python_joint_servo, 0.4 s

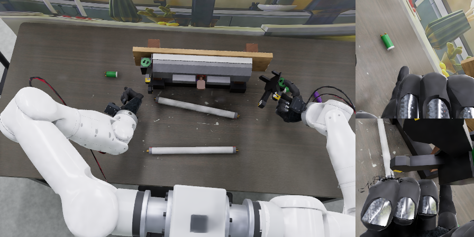R joints -93 -31 87 -105 124 47 -43, 477 -282 209, 88 48 5, 5 -20 98, 52, tips -14 -122 208, -8 -186 201, 2 -128 109, 15 -127 98, 24 -125 89. L joints -8 -45 65 -116 98 22 -55, 448 296 135, 46 77 -45, 82 -56 -12, 60, tips -35 120 198, -23 194 194, -18 123 105, -6 123 92, 0 126 80. Camera -41 48 1253, 34 1 -94, 7 -100 1
right.servo_j([-1.623, -0.540, 1.511, -1.830, 2.165, 0.813, -0.749])
right.gripper.move(0.052)
right.move_thumb(-0.014, -0.122, 0.208)
right.move_index(-0.008, -0.186, 0.201)
right.move_middle(0.002, -0.128, 0.109)
right.move_ring(0.015, -0.127, 0.098)
right.move_little(0.024, -0.125, 0.089)
left.servo_j([-0.137, -0.786, 1.143, -2.029, 1.716, 0.376, -0.961])
left.gripper.move(0.060)
left.move_thumb(-0.035, 0.120, 0.198)
left.move_index(-0.023, 0.194, 0.194)
left.move_middle(-0.018, 0.123, 0.105)
left.move_ring(-0.006, 0.123, 0.092)
left.move_little(0.000, 0.126, 0.080)

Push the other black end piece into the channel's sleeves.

right.servo_j([-1.227, -0.490, 1.208, -1.735, 2.089, 1.026, -0.780])
right.gripper.move(0.007)
left.servo_j([-0.030, -0.779, 0.954, -1.839, 1.429, 0.474, -0.805])
left.gripper.move(0.062)
left.move_ring(-0.006, 0.123, 0.093)
